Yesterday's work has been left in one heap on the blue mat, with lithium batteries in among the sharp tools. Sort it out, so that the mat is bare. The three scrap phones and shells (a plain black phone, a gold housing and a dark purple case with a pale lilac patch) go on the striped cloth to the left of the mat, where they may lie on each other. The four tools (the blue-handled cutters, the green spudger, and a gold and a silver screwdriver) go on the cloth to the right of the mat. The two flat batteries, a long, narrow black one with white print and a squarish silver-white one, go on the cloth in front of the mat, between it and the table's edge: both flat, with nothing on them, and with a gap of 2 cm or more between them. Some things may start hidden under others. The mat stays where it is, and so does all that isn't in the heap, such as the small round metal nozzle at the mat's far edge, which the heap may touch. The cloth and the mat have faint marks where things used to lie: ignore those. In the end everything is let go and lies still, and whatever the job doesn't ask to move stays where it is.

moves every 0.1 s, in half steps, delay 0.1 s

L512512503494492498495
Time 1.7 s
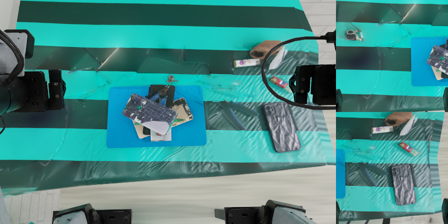C572 R574632307498589546600502501098 L437629306499588547600501500098

L524526504490486493495
L542546507483474489500
L548562507475462484500
L551568510473454484500
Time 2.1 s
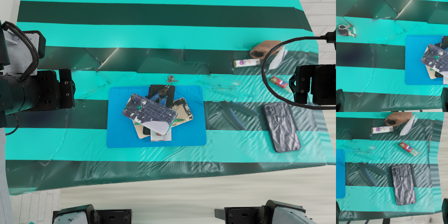C572 R574632307498589546600502501098 L443633307501591542600498504094

L549568509473448484500
L550568507473446484500
L550566507473446484500
L552566508473446484500
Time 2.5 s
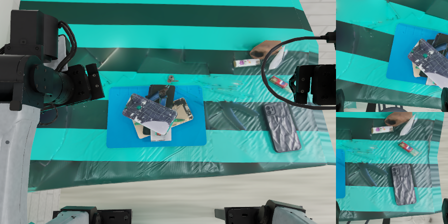C572 R574632307498589546600502501098 L452644308502596529597491523094

L554568508473446484500
L556568506471446484500
L558568504471448484500
L560568504469448482500
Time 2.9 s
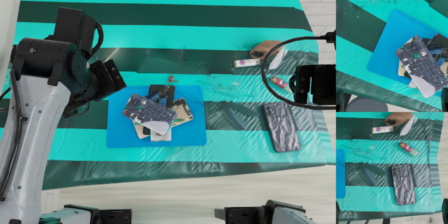C572 R574632307498589546600502501098 L462655311504599516588489546094

L562568500469450482500
L564568500469450482500
L562564498469452482500
L544548495475462486500
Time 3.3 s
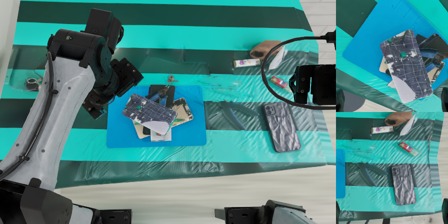C572 R574632307498589546600502501098 L470664313509599506577489563094

L537540492479468489500
L533534490481472491500
L533534490481476491500
L529534490478478493500
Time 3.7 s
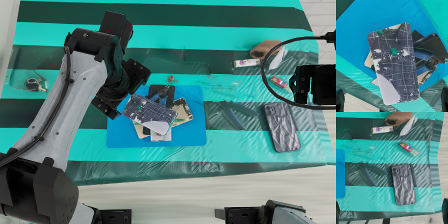C572 R574632307498589546600502501098 L477671314516599499563491577094

L523530488480482495500
L519524485482486495500
L515520485484488495500
L513520485484488497500
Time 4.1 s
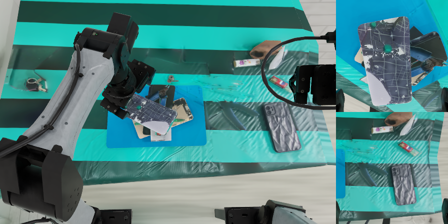C572 R574632307498589546600502501098 L481675315520598496557492582094

L513522485484490497500
L515524483482490497500
L511520483484492499500
L505516480486494499500
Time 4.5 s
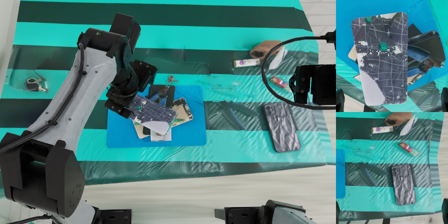C572 R574632307498589546600502501098 L482676315522597495553492584094

L501510480488496501500
L499510480488498501500
L499508480490498501500
L499508480490500501500
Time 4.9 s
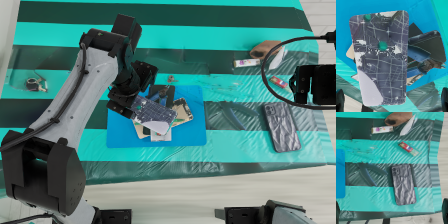C572 R574632307498589546600502501098 L483677315523597494551493586094

L499506482490500501500
L499504486492500501500
L497502488492500501500
L499500492
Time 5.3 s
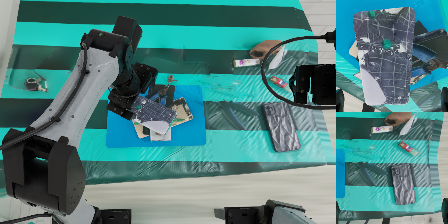C572 R574632307498589546600502501098 L483678314523597492551496586094

L498500496
hold
L500496504
L502496504
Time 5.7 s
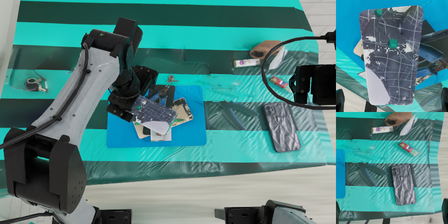C572 R574632307498589546600502501098 L483679312522597489551499586094

L502496504
L502496506
L502496506
L502498504
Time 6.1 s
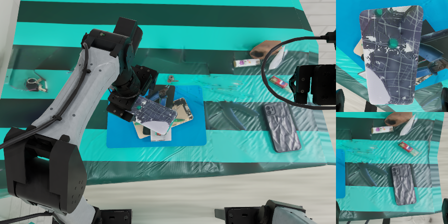C572 R574632307498589546600502501098 L483678313522597489551498586094

hold
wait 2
L506524498504500498500
L512550497506500498500
L515566493
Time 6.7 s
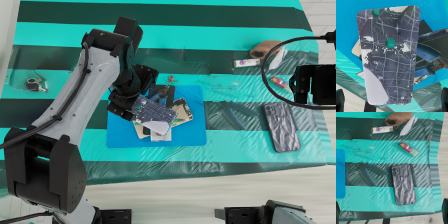C572 R574632307498589546600502501098 L484680313522597489551498586094

L514564497
L514548507506498498500
L510540507506498498500
L508530505
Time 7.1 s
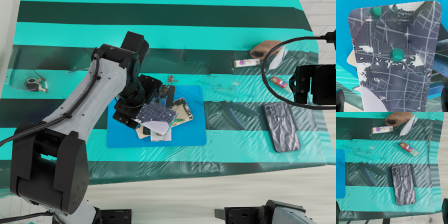C572 R574632307498589546600502501098 L485688310522597488552498585094

L504528496
L502518498500498500500
L498514496
L498510498
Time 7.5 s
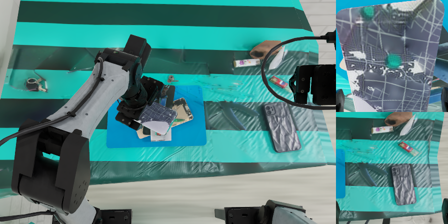C572 R574632307498589546600502501098 L486691311522597490552497585094

L498510498
L498510498
L498510498
L498508496
L498506496
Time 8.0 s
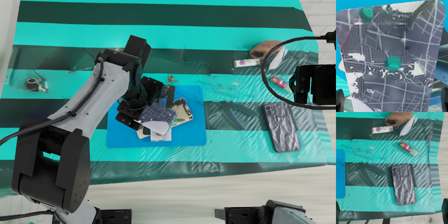C572 R574632307498589546600502501098 L486692311522597490552497585094

L498504498500498500460
L498500500500498500460
L500498500500500500460
L500498500500500500460
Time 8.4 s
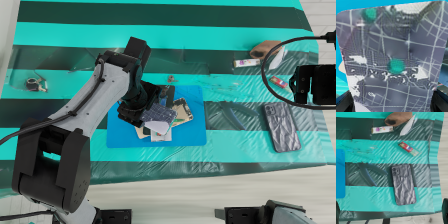C572 R574632307498589546600502501098 L486693310522597490551497586073

L500498500500500500460
L498498500500500500460
L498480500
L496460502
L484424505502500504490
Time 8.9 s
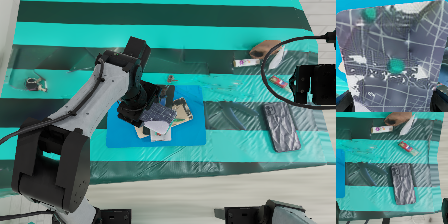C572 R574632307498589546600502501098 L486692310522597489551498586073

L475392510505502508490
L445406512505502510490
L417432508505502510490
L398462503503502512490
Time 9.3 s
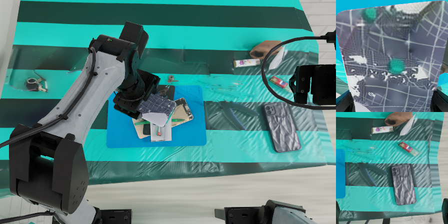C572 R574632307498589546600502501098 L484681314521597491550497586073

L422478499501504512490
L429480505505508510490
L425480511507510511490
L413482516509508511490
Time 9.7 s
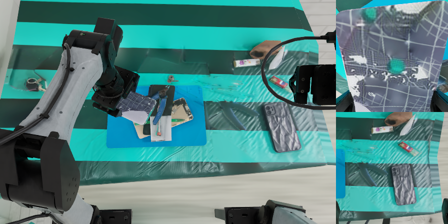C572 R574632307498589546600502501098 L472680314517598490548500587073

L425482515509506509490
L427482517509508509490
L425482517509510511490
L410484522509510511490
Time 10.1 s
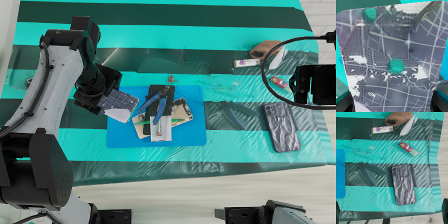C572 R574632307498589546600502501098 L460680316515599492549500587073

L425486517507508511490
L427496517505508510490
L425508517503510512490
L414514522503508512490
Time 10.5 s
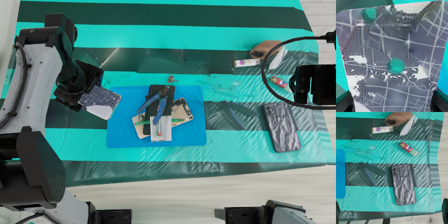C572 R574632307498589546600502501098 L449679318512599495548498588073

L428510521505508512490
L440526522509508513490
L450544523511508513490
L448566521509508513490
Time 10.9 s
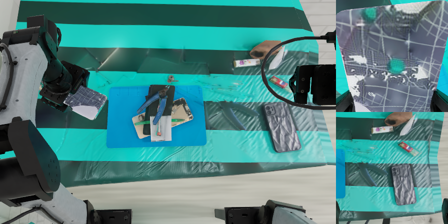C572 R574632307498589546600502501098 L439683320509599495549501587073

L455556517505506510490
L458552521507506511490
L466546522509506511490
L469546516507504511490
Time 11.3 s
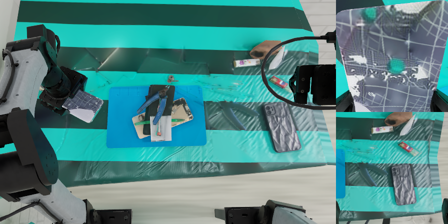C572 R574632307498589546600502501098 L434693321506600496551501586073

L471544514505504510490
L473532514505502510490
L477526512505504508490
L481522511505502508490
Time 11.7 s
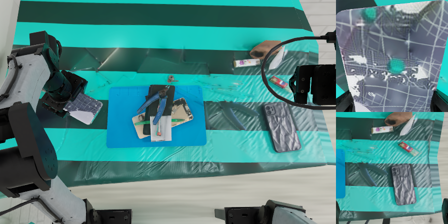C572 R574632307498589546600502501098 L432699322504600497551501586073

L483522507504502506490
L483522507504502506490
L485520507502502506490
L486518505502502506490
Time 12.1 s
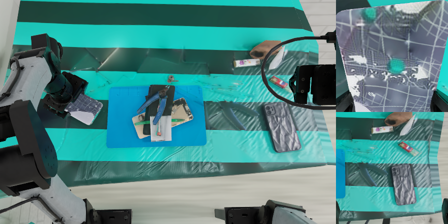C572 R574632307498589546600502501098 L431702323503600499551500586073

L486520503502502506490
L486514501
L486510503
L486506505
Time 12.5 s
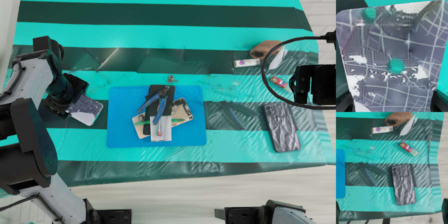C572 R574632307498589546600502501098 L431704322503600499551500586073

L486504503
L486504503
L486504501
L488504501
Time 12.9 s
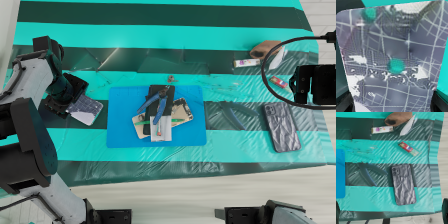C572 R574632307498589546600502501098 L430704323502600499551500586073

L492502501
hold
hold
hold
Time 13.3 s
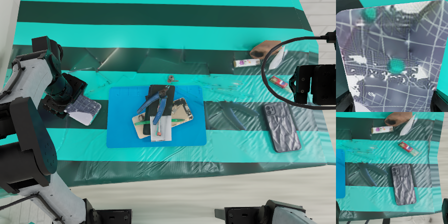C572 R574632307498589546600502501098 L429705323500600499552500585073

hold
R476512502498504500460 L502500500500500498514
R452522505494506500460 L502500500500500498514
R429534507492508501460 L502486500500504498513
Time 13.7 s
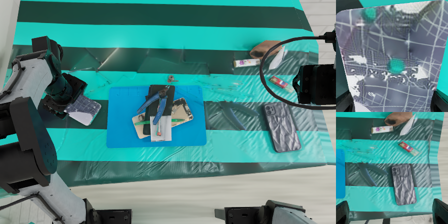C572 R571633307498589545600502502069 L429705323500600499552501585079

R427536509492516499474 L502472500502506496500
R431536509492522499483 L502460500502508496500
R457524509496520500500 L502458502502506496500
R459528511496522500500 L506448504506512494500
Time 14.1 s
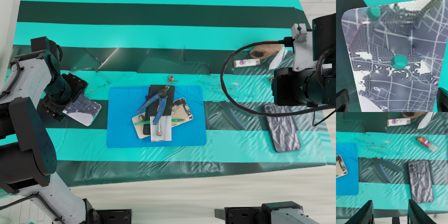C572 R557638307497591540600502502034 L429704322500600498554502584085

R453534513494522500500 L508442501509516491500
R433542513490520497500 L508434499511518489500
R451534513492518497500 L506440502511514491500
R455534513492520497500 L510440501511516491500
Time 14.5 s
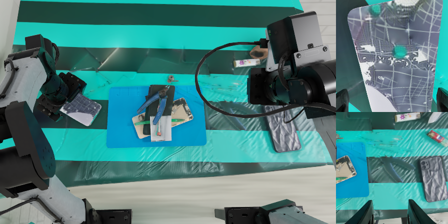C572 R549642308499593538600502497034 L429701321503600498559500581085

R451532511494520498500 L512442497511518491500
R435538512492520497500 L513438493511520491500
R449530511494516498500 L510444499511516493500
R451526513496518498500 L510442497511516491500
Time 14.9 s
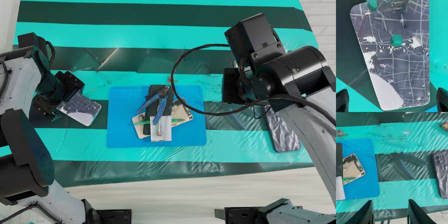C572 R538648310502595532600501492034 L429695320506600500565496576085

R447522514498518500500 L510442495511518491500
R431524515496518500500 L511436489511520489500
R447520512498514500500 L510442495511516491500
R449520513498516498500 L512442495513516491500
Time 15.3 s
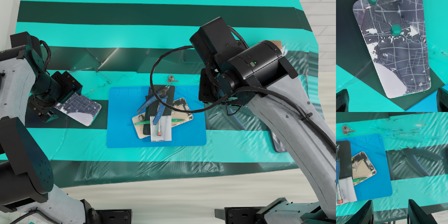C572 R529653311503596528599500487034 L429692319509600500570494571085

R445522512498518498500 L515442491511518491500
R429528513494516498500 L515438487511520489500
R449524509494514496500 L513444491511516491500
R453526507494514496500 L513444493513516491500
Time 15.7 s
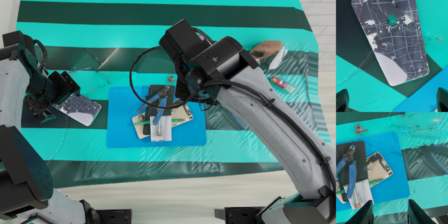C572 R517658313504597525598501481034 L430686316513599502576489564085

R450524505494516496500 L515442489511518491500
R431528505492516495500 L515436487513520489500
R452526503492512495500 L513442493513516491500
R454530499490512495500 L515442489513516491500
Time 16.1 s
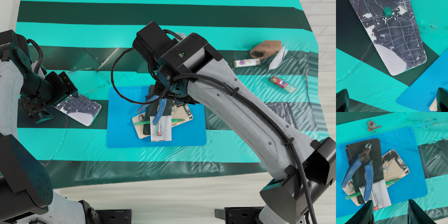C572 R506662315505597523597501476034 L430682315516599502580486558085

R452528499488514495500 L517442489511518489500
R438530502488514495500 L517440487511520489500
R448532494488510495500 L515444491511516491500
R467536486486510493500 L515448489511516491500
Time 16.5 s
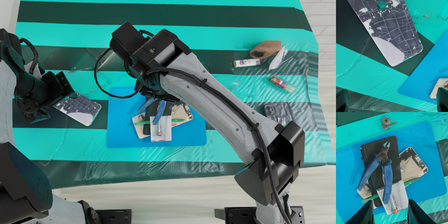C572 R498666318505598521596501472034 L431678313519598503583482552085

R479532487487510491500 L517450489511514491500
R479530491487508491500 L515450489511512491500
R481532491487506491500 L515450491513512491500
R493526485489504491500 L514456495511508493500
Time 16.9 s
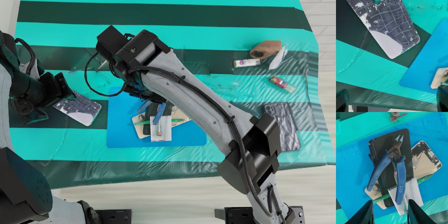C572 R491671318507598516595498468034 L431674311522597502586479546085

R503522484489504491500 L514458495511508493500
R509520485489502491500 L514460497510508495500
R509524485489502489500 L512460497510506495500
R511528487489502489500 L512460497510506495500
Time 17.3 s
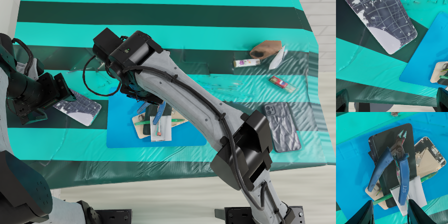C572 R490674318509599513594496467034 L432672310524597502588478543085

R511528489489502487500 L512458497510506495500
R511526489489500489500 L512460497511506493500
R511520489491500489500 L512462499510504495500
R511514489493500491500 L510466499510502495500
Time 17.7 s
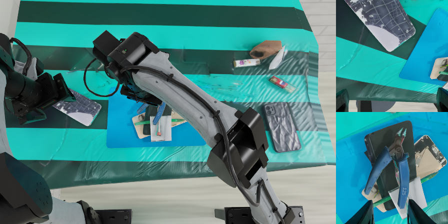C572 R490677318511599511594494467034 L432671310525597502588477540085

R511508489493500491500 L512468501510502497500
R511508489493500491500 L512468503510502497500
R511508489493500491500 L512468503510500497500
R511508489493500491500 L510472503508500497500
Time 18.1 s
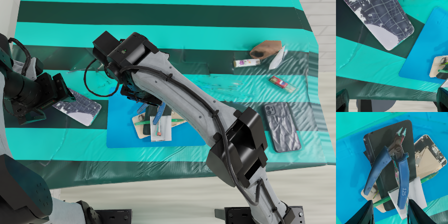C572 R490677318511599511594493467034 L432670309526597502589476539085

R511508491494500494500 L508484501506500496500
R507504492 L504496500
R504502496
R502500496
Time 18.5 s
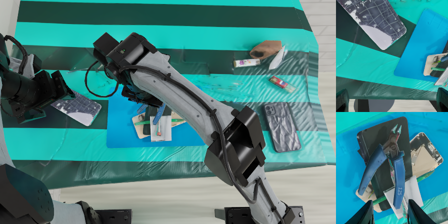C572 R491678317514599508594490467034 L433666310527596506588473538085

L498504500
L498504500
L498504500
L498504500
L500504500
L500504500
L500504500
L500504500
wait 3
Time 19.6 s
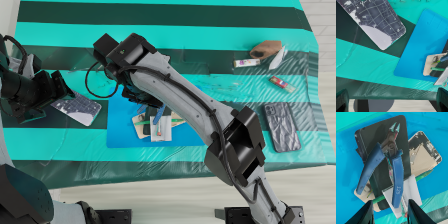C572 R491678316515599507594489467034 L433666310527596507588472538085

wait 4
R506516504498498494500
R510534505495496488500
R514556507493494483500
R517576509491494481500
R520576507489494481500
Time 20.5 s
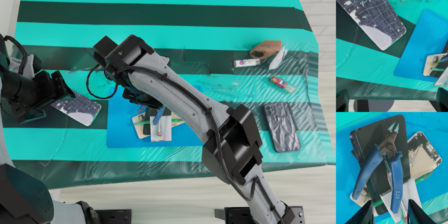C572 R492681316517598506593486467034 L433666310527596507588472538085

R519568509489494485500
R513550511493496489500
R511538509494496494500
R513524509496496496500
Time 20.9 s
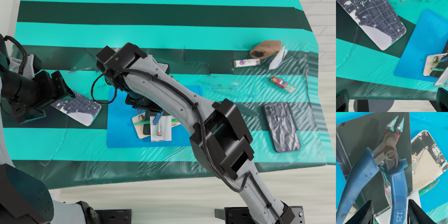C572 R493692316525597501593477470034 L433667310527596507588472538085

R514514507496496496500
R514508507
R514506507
R514504507
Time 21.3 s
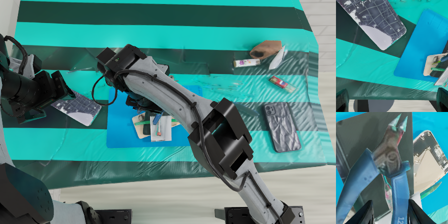C572 R493693316525597501593476471034 L433667310527596506588472538085

R514504507
R514502507
R514502507
R514502507
R514502507
R514502507498500496466
R514502505498500496466
R508502503498500496485
R504502500498498496484
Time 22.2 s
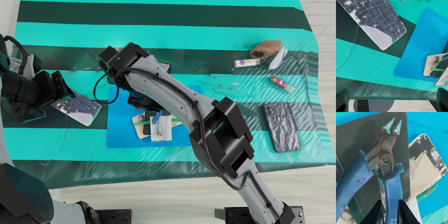C572 R494693316526597500593475471016 L433667310527596506588472538085

R502502500498498498484
R498480500504500502490
R494458500508500507490
R502432500509500511490
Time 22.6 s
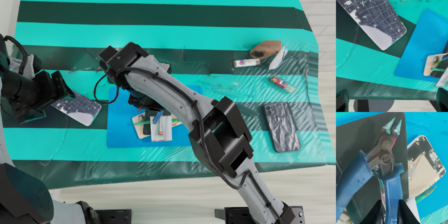C572 R495693316527596500592474472016 L433667310527596506588472538085

R508404503513500515490
R536408506513500517490
R564424508511500517490
R584452508507500515490
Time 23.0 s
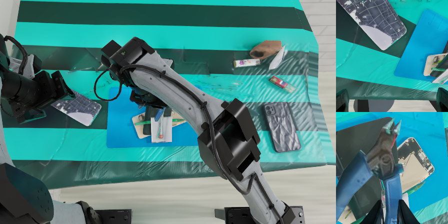C572 R496687317525597502593477472016 L433667310527596506588472538085

R553474512507500513490
R543482515509498517490
R545484515511496519490
R561482510511494519490
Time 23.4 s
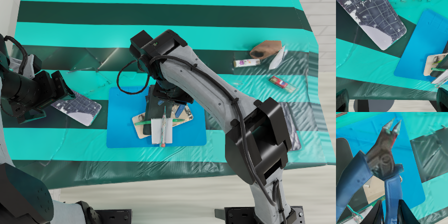C572 R512684317524597500593478470016 L433667310527596506588472538086

R543474517513496519490
R541474521515496521490
R543480519515494521490
R559486512513494521490
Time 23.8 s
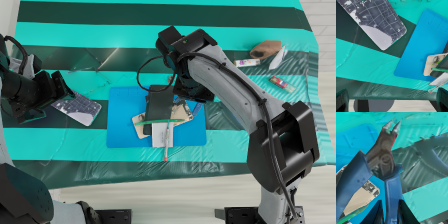C572 R523684318520598501593481470016 L433667310527596506588472538086

R541480515513496519490
R539482519515496519490
R541490519515494519490
R557496514513494521490
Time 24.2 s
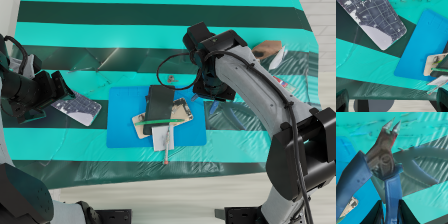C572 R535684319517599502594485470016 L433667310527596506588472538086

R541490517513496517490
R529506520515494517490
R519526521517492519490
R525544516515492519490
